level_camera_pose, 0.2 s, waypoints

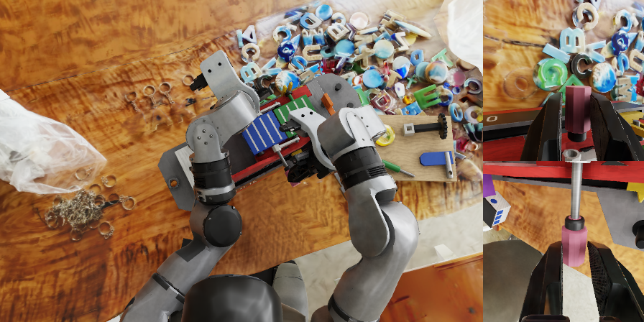R 96 738 144, -44 87 -24, 77 50 40, 18. L 8 737 307, 12 83 55, 82 -40 42, 17. Camera 846, 0 97 23, 100 0 0
R524684286456587476577550540018 L502684327512583555582460542017

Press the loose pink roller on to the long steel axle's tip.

R524685287456587476577550540000 L502685326512583555582460542000
